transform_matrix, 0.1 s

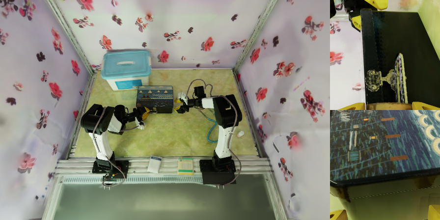R 385 -78 55, 12 91 -40, 99 -12 1, 53. L 324 103 73, 41 -89 -18, -14 14 -98, 29. Camera -165 -3 950, 50 -1 -87, -1 -100 0
right matrix: 0.036 0.992 0.118 0.385 0.403 -0.122 0.907 -0.078 0.915 0.015 -0.404 0.055; gripper: 0.053
left matrix: -0.899 -0.140 0.415 0.324 -0.433 0.137 -0.891 0.103 0.068 -0.981 -0.184 0.073; gripper: 0.029

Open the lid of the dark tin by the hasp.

right matrix: 0.049 0.995 0.092 0.387 0.390 -0.104 0.915 -0.080 0.920 -0.008 -0.393 0.052
left matrix: -0.907 -0.147 0.394 0.322 -0.410 0.099 -0.907 0.097 0.094 -0.984 -0.150 0.082; gripper: 0.019
